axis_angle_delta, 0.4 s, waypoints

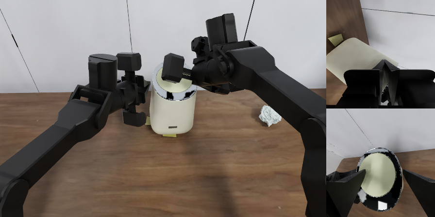R 490 -158 212, 71 32 -62, 4 -91 -41, 86. L 511 -60 193, 72 -62 -31, 39 -2 92, 0. Camera -14 -19 599, 71 -12 -69, -16 -99 0

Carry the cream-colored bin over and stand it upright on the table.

right position: -7.6 3.1 0.0; rotation: -0.66 0.70 0.27 0.9; gripper: 8.6
left position: -6.7 1.3 -0.1; rotation: 0.23 0.04 -0.97 5.6; gripper: 0.0
